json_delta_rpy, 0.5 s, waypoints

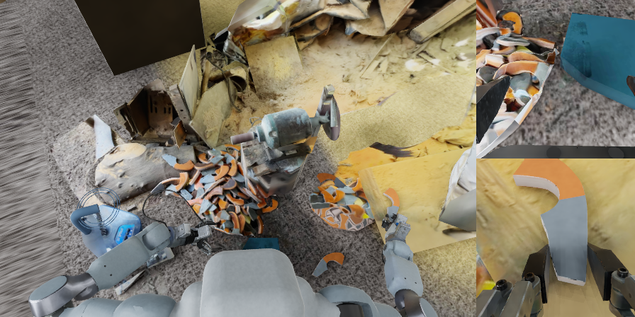R 404 -703 83, 67 -36 -65, -47 -88 1, 34. L 321 90 232, 13 -72 -68, -98 -18 0, 101. Camera 0 11 1560, 45 -1 -89, -5 -100 -2

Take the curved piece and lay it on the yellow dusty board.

{"right": {"position": {"x": -0.3, "y": -0.3, "z": 0.1}, "grip": 0.60}, "left": {"rotation": {"roll": 0.1, "pitch": 0.0, "yaw": 0.0}, "grip": 1.00}}
